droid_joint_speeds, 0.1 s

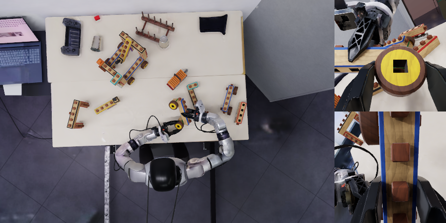R joints -37 -71 27 3 93 44 41, 291 -124 138, 32 88 -35, 57 -47 -68, 31. L joints -34 38 -60 -5 -6 -25 -5, 217 -86 118, 21 -97 9, -82 -22 -53, 51. Camera 240 -24 1505, 5 -1 -100, -9 -100 0

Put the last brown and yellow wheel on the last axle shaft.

[0.00, 0.00, 0.00, 0.00, 0.00, 0.00, 0.00, 1.00, -0.03, -0.14, -0.01, 0.28, -0.01, -0.16, -0.02, 0.87]
